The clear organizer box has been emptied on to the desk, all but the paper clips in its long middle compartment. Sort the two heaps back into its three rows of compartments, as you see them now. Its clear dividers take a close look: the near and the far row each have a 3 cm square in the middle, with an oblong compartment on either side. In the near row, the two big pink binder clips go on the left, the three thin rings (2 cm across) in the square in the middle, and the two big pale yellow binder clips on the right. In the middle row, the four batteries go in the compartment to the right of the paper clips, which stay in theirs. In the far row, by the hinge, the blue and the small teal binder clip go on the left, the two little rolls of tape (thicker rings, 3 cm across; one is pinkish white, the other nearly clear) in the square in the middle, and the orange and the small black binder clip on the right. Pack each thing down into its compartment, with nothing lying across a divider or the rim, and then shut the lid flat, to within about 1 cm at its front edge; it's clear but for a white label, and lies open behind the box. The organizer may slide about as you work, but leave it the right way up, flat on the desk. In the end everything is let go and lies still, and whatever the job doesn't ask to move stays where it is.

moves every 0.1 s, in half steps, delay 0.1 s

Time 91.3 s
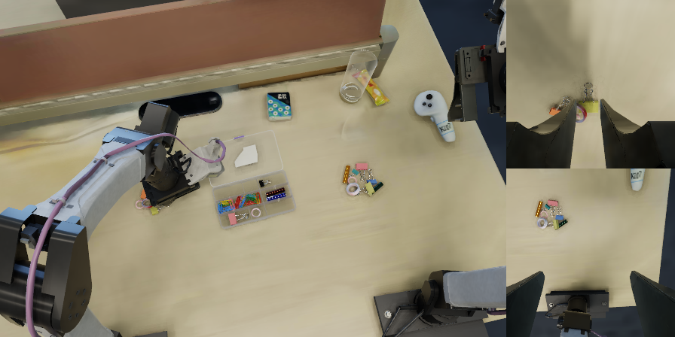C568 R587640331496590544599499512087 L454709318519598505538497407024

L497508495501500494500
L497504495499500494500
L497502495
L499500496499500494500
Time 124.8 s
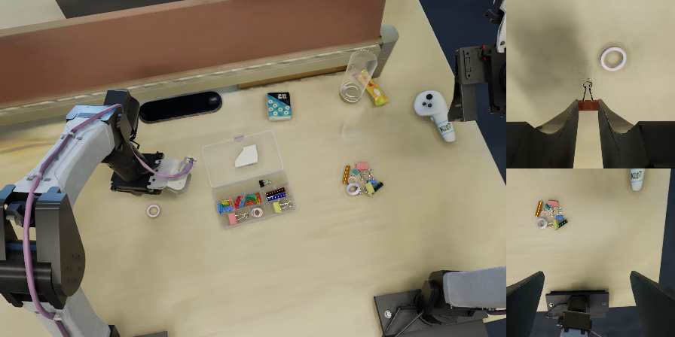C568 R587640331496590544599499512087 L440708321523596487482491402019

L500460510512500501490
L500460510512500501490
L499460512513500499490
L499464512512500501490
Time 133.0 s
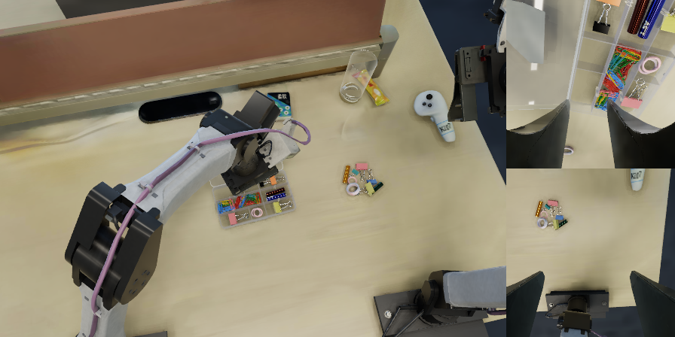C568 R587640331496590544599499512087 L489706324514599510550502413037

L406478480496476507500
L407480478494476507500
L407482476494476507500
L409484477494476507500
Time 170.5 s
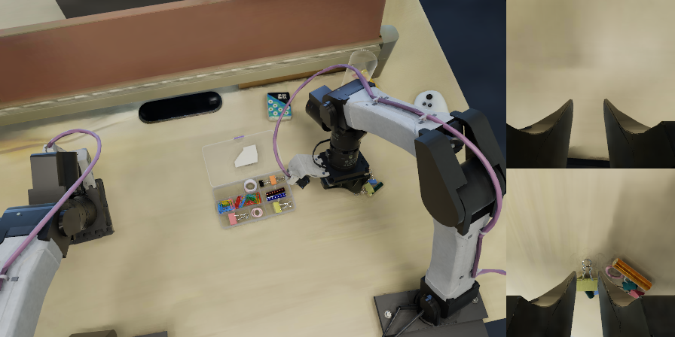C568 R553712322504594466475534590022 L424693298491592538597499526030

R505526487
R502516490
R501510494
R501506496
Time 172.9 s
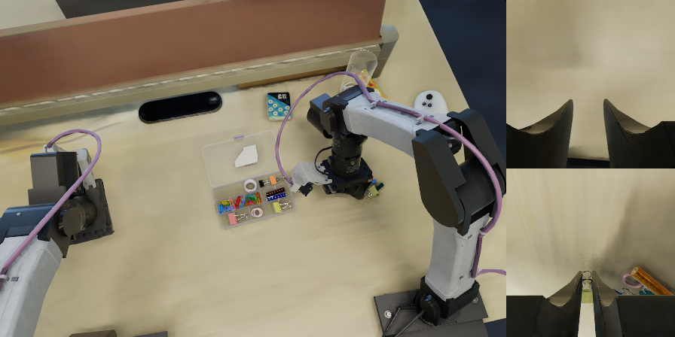C568 R555712318508591460476540588010 L424693298491592538597499526030

R486428523515500508491
R489444520515500508491
R490458518513500507491
R490466516511500507491
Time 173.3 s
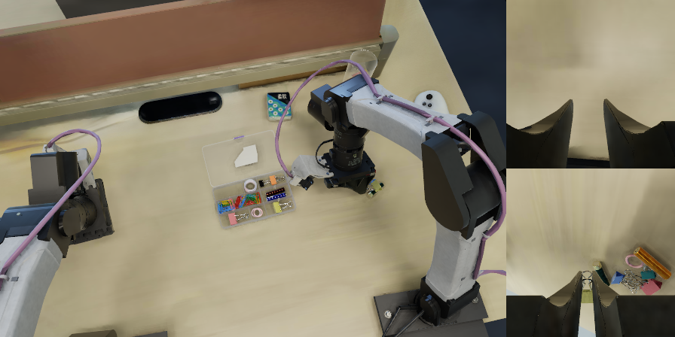C568 R555706319507592461476540589010 L424693298491592538597499526030

R490468516511500507491
R492470515511500507491
R492470515511500507491
R493474513509500506491
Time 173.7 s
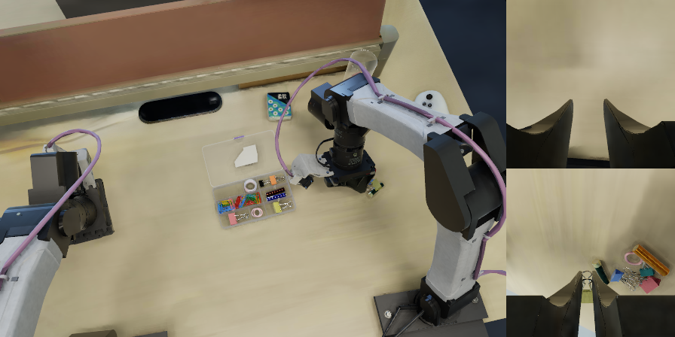C568 R555705319507592462475538589010 L424693298491592538597499526030

R496484509505500503491
R500494502
hold
hold
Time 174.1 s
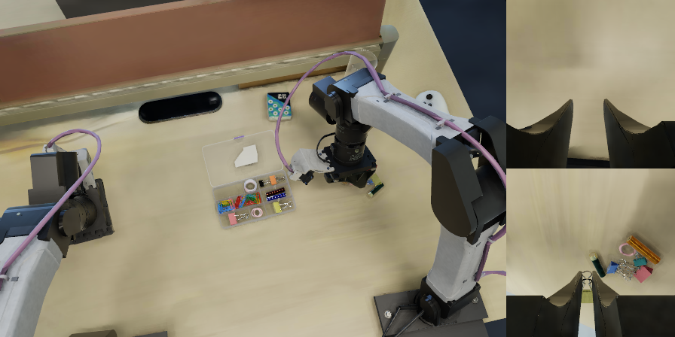C568 R554702321505594465475535590010 L424693298491592538597499526030

R488498497503502503491
R477496495507502506491
R451494490512502509491
R432496484513502513491
R420500475511504513491
R417504470507506512491
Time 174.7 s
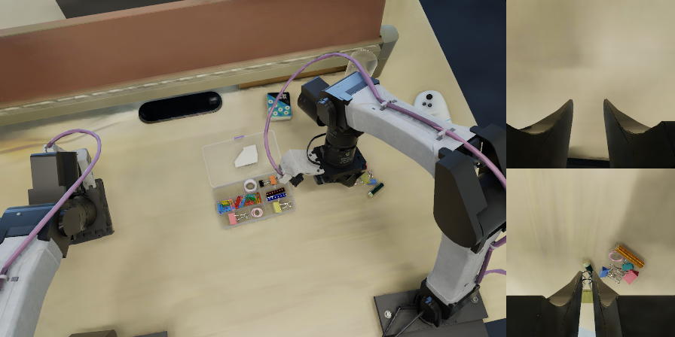C568 R546700321501596474472525592010 L424693298491592538597499526030

R425506470504508509491
R424506474506508510491
R419506479508508510491
R418504481508508510491
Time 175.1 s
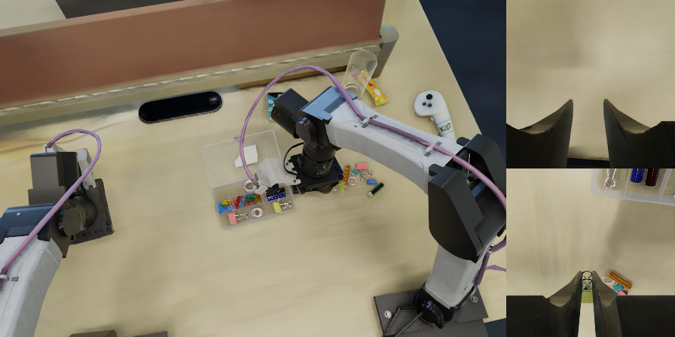C568 R533700317496598479470518594010 L424693298491592538597499526030

R416508482508510510491
R414514482508510510491
R420520483506510508491
R430530482503508505491
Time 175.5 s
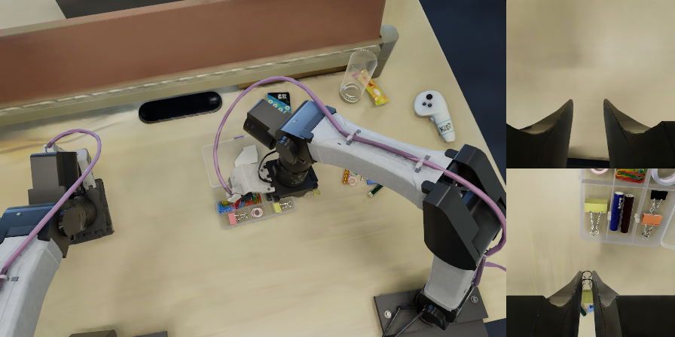C568 R519699314487598488470508595010 L424693298491592538597499526030

R444538487501508502491
R453540489502508500491
R461536493502508500491
R468532495502506499491
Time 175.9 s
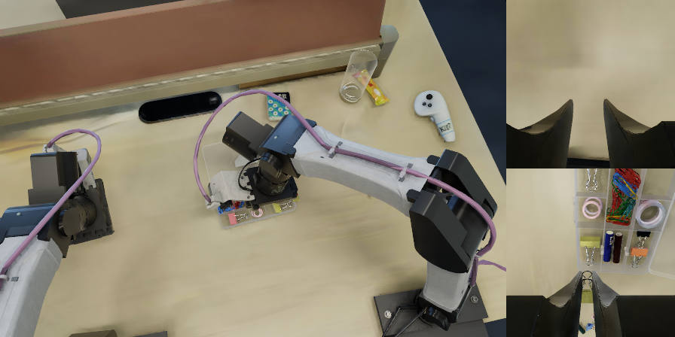C568 R509701312483598491472504596010 L424693298491592538597499526030

R480534497
R488538499502504499491
R492542500
R499546496
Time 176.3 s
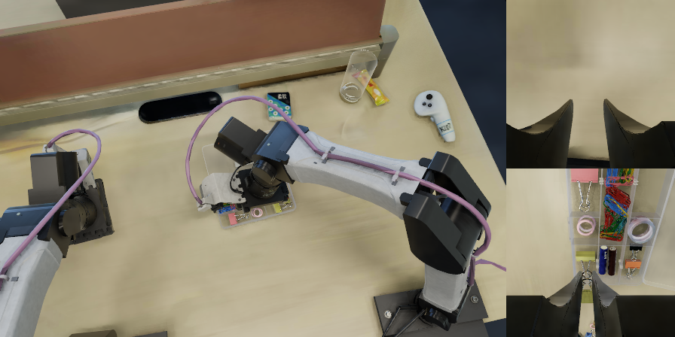C568 R505702312479598495473500596010 L424693298491592538597499526030

R506550491498502491491
R506554491498502491491
R511552488498502491491
R513546489496502491491
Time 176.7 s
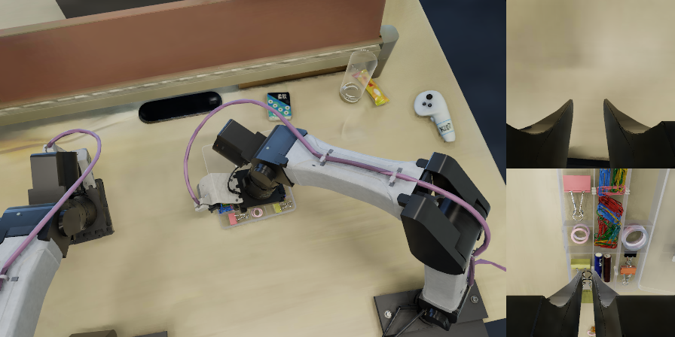C568 R503704313477597497474497597010 L424693298491592538597499526030

R514540491496502491491
R512536493496502491491
R512536493496500491491
R510536492496500491491
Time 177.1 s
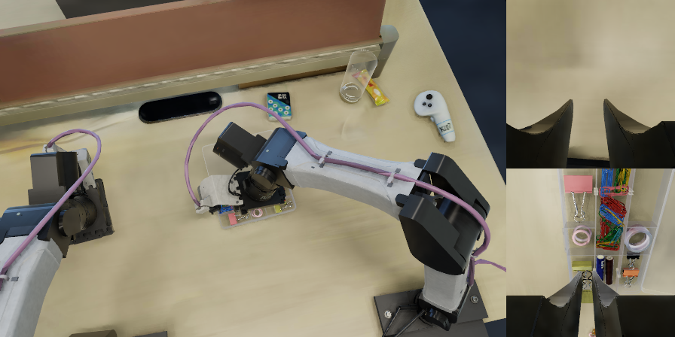C568 R504705312478597497474497597010 L424693298491592538597499526030

R510532494496500491491
R507520496497500493491
R502508499
hold
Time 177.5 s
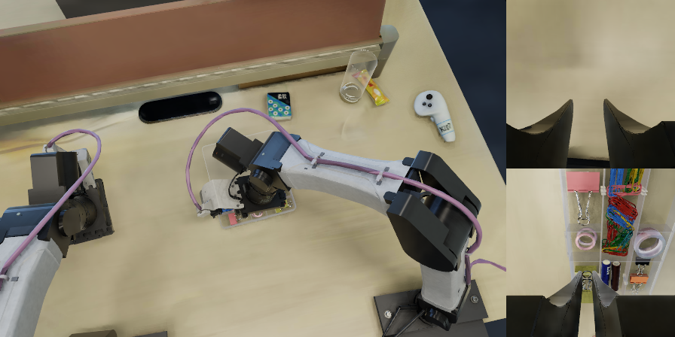C568 R505709312481598495475500597010 L424693298491592538597499526030

hold
R501502496
R501504494
R501502496
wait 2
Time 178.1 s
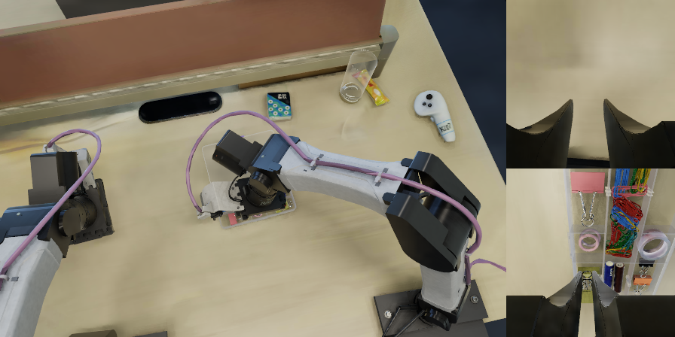C568 R505710311482598495474500597010 L424693298491592538597499526030

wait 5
R500498500500500502514
R500498500500500502510
R500498500500500502507
hold
